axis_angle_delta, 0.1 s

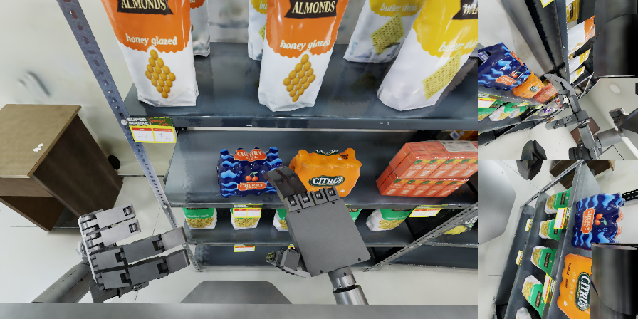R 274 -119 162, 30 16 -94, -86 48 -19, 162, tips -100 4 163, -213 -171 119, -192 -197 119, -51 -79 40, -35 -101 41. L 205 133 241, 45 -83 -34, 26 -24 93, 162, tips -105 7 160, -201 184 118, -177 207 119, -46 83 41, -29 104 41. Base. Head 0 50. Camera 37 -2 706, 65 -1 -76, 0 -100 1

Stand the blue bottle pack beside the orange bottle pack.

right position: -1.5 -1.2 -0.1; rotation: -0.58 0.59 -0.56 0.1; gripper: 16.2; thumb: 0.0 0.0 0.0; middle: 0.0 0.0 0.0; ring: 0.0 0.0 0.0; little: 0.0 0.0 0.0
left position: 0.0 0.0 0.0; gripper: 16.1; thumb: 0.0 0.0 0.0; index: 0.0 0.0 0.0; middle: 0.0 0.0 0.0; ring: 0.0 0.0 -0.1; little: 0.0 0.0 0.0
base: 0.0 0.0 0.0
